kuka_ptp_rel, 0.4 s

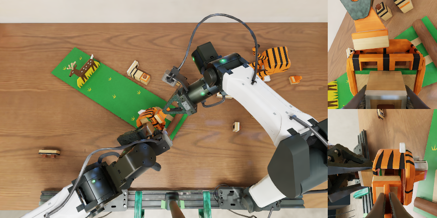R joints 26 105 82 -62 -59 -32, 261 22 204, -30 80 -52, 71 -17 -68, 5. L joints -59 47 30 -26 -30 23, 206 83 175, 76 -27 -59, -64 -47 -60, 31. Camera 65 33 784, 33 -1 -95, -1 -100 0

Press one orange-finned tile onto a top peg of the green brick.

R: PTP_REL {A1 -0.01, A2 0.37, A3 0.60, A4 -0.93, A5 0.19, A6 -0.47}
R: GRIP(0.0)
L: PTP_REL {A1 0.01, A2 0.38, A3 0.32, A4 -0.14, A5 0.05, A6 -0.21}
L: GRIP(0.0)
